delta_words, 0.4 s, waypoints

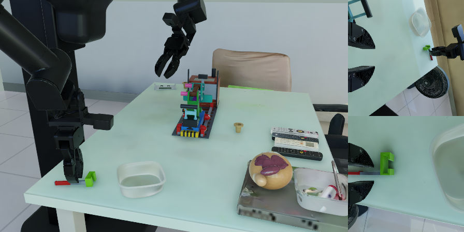R -293 524 830, 1 100 0, -9 0 -100, 25. L -45 317 1238, -42 71 -56, -81 -1 59, 32. Camera 556, 0 37 93, 100 0 0

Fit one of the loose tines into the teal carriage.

R left 1 down 15 near 1 tipaway 0 open 1 L right 0 open 1
